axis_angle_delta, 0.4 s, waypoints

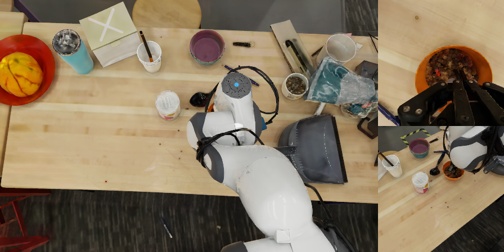R 568 33 46, 0 0 -100, -34 94 0, 4. Camera 303 148 1130, 22 0 -98, -1 -100 0

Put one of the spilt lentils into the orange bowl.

position: -0.2 0.0 0.9; rotation: 0.71 0.70 -0.08 0.2; gripper: 2.4
